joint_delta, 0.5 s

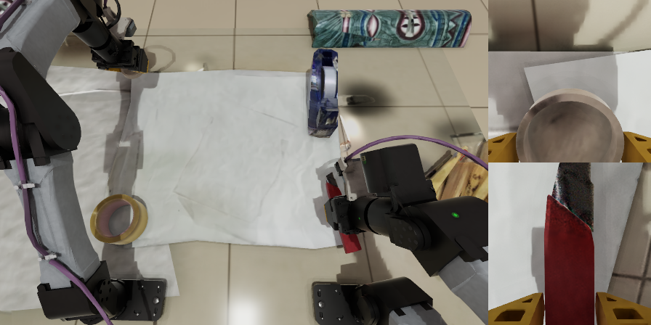R joints 12 54 30 -48 -1 2, 179 -212 61, 29 7 -96, 17 -99 -2, 28. L joints 8 144 135 -63 4 10, 555 310 73, 32 -3 -95, -6 -100 1, 56. Camera 72 -13 546, 40 1 -92, 2 -100 -1

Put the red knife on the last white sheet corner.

R560502424588554626486 L491553518508486471487
